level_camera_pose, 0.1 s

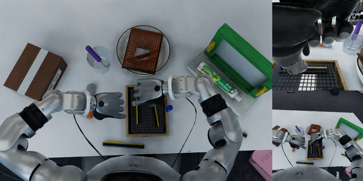R 24 872 187, -12 97 -22, 99 11 -4, 21, tips 7 -76 135, 5 -109 135, 13 -74 87, 27 -78 83, 40 -81 75. L -70 858 149, 0 100 -5, 100 0 2, 26, tips -4 75 133, -6 115 132, 5 79 82, 19 82 79, 34 82 75. Camera 947, 0 97 25, 100 0 0
R506718297488597478599511496021t500500500i500500500m500500500r500500500l500500500 L483715287500600495600500502026t500500500i500500500m500500500r500500500l500500500

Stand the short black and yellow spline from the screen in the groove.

R509715292470586459594521475024t500499500i500501500 L485715287500600495600500502031
